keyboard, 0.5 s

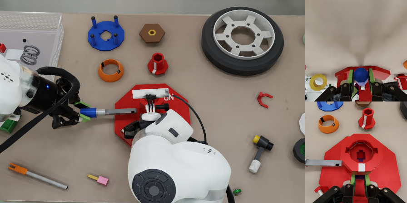R -7 802 377, -2 71 70, 100 -1 4, 16. L -181 811 403, 60 80 4, -5 -1 100, 27. Camera 861, -1 88 47, 100 1 0

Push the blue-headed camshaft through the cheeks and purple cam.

R> x16 L> d16 l1 x27
